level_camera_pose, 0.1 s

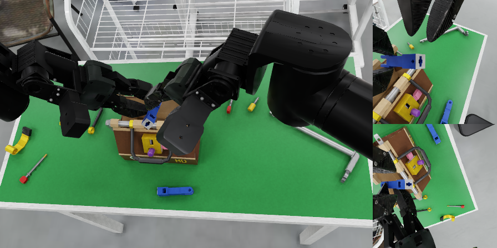R -149 590 300, -60 79 14, -68 -59 43, 33. L -181 649 349, 62 79 5, -73 60 -33, 20. Camera 915, -15 90 41, 99 16 0
R463647325440579514432441543033 L455662337562579505427560467020

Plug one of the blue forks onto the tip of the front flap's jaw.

R462649325440579514432440544033 L455662337562579505427560467000
